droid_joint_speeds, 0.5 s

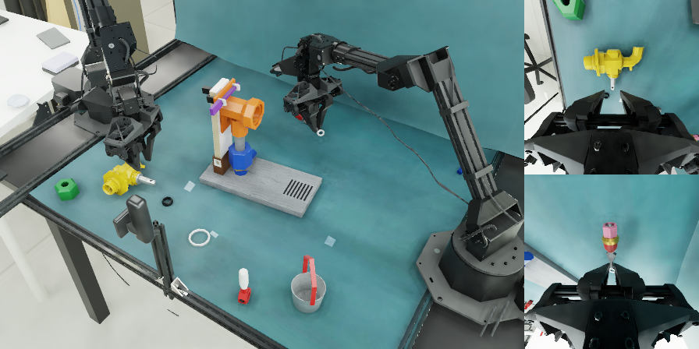R joints -24 44 -29 0 82 -3, 211 -7 41, -5 -14 -99, 94 -35 0, 7. L joints -31 -6 38 0 56 136, -154 219 84, -3 -4 -100, 98 21 -4, 33. Camera -682 -439 796, 61 40 -69, 55 -84 0

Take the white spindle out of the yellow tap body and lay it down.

[0.00, 0.00, 0.00, 0.00, 0.00, 0.00, 1.00, 0.00, 0.01, 0.00, 0.00, -0.01, 0.00, 0.51]
